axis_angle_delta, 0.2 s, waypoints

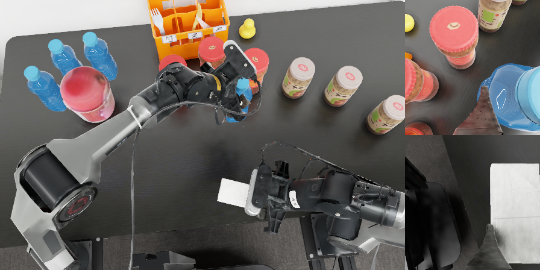R 78 -119 118, 18 50 -85, 94 -33 1, 49. L 304 -111 161, 24 -52 -82, -91 -42 0, 54. Camera -46 -5 895, 34 -2 -94, -11 -99 -1

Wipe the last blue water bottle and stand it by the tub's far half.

right position: 6.1 -1.7 3.5; rotation: -0.21 0.09 -0.97 7.4; gripper: 3.4
left position: -0.6 3.8 0.7; rotation: -0.02 -0.01 -1.00 17.1; gripper: 3.8
